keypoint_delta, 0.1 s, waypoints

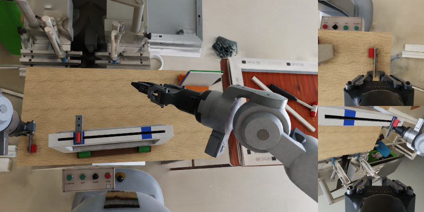R 37 550 209, -72 54 42, -68 -64 -35, 21. L -294 851 129, -1 100 -1, -100 -1 -9, 14. Camera 1068, 15 95 27, 99 -16 0

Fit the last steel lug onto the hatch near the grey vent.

R500500500503502502497497498 L501506499502500500502499500
